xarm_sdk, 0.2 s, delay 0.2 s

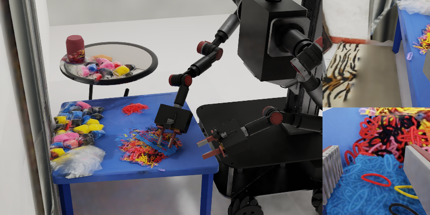R 494 191 44, 46 59 -67, 79 -61 0, 44. L 390 397 141, 93 -1 -37, -1 -100 1, 70. Camera 810 1720 1118, -17 -85 -50, -98 19 0
right.set_servo_cartesian([493.8, 190.5, 44.3, 179.7, -48.1, 52.7])
right.set_gripper_position(531)
left.set_servo_cartesian([390.2, 396.8, 141.2, 178.9, -68.2, 0.4])
left.set_gripper_position(850)

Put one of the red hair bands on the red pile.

right.set_servo_cartesian([494.4, 189.1, 36.7, 179.6, -48.1, 52.7])
right.set_gripper_position(408)
left.set_servo_cartesian([390.3, 396.8, 141.3, 178.8, -68.1, 0.5])
